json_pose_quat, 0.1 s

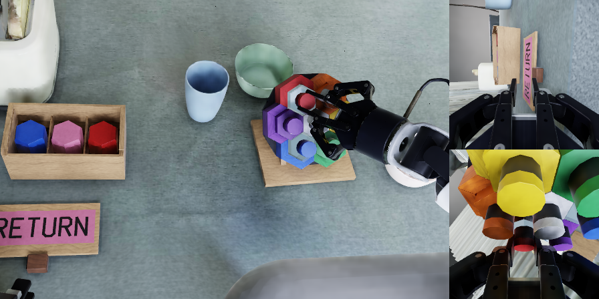R 508 -116 141, 73 59 -36, -67 47 -58, 27. L 244 330 61, 91 -27 -32, -34 -1 -94, 25. Camera -24 178 845, 53 -17 -83, -11 -99 13
{"right": {"position": [0.508, -0.116, 0.141], "rotation": [0.568, -0.513, 0.644, 0.005], "gripper": 0.027}, "left": {"position": [0.244, 0.330, 0.061], "rotation": [0.324, -0.520, 0.624, -0.485], "gripper": 0.025}}

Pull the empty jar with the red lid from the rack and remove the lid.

{"right": {"rotation": [0.567, -0.513, 0.645, 0.005], "gripper": 0.000}, "left": {"position": [0.242, 0.332, 0.066], "rotation": [0.325, -0.519, 0.625, -0.483], "gripper": 0.023}}
